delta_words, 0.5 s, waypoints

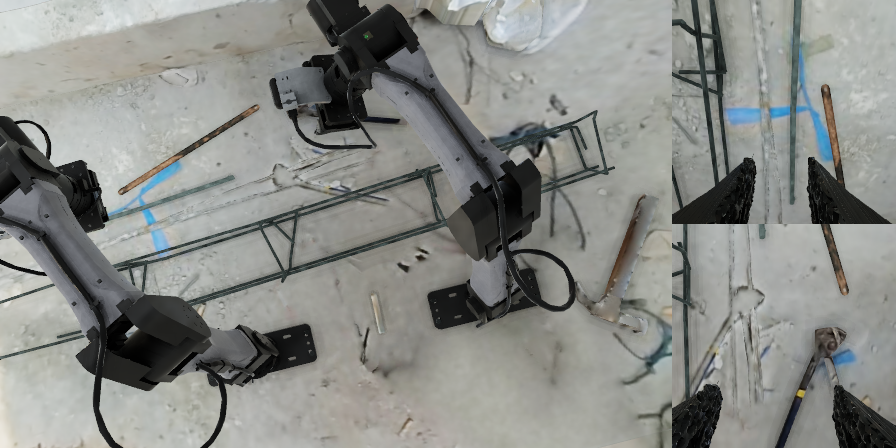R -31 840 251, -41 90 -13, -26 3 97, 65. L -378 843 97, -5 100 -3, -31 1 95, 32. Camera 1004, 0 100 9, 100 0 0

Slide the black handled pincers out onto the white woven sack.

R right 9 up 7 near 5 tipnear 1 open 1 L open 1
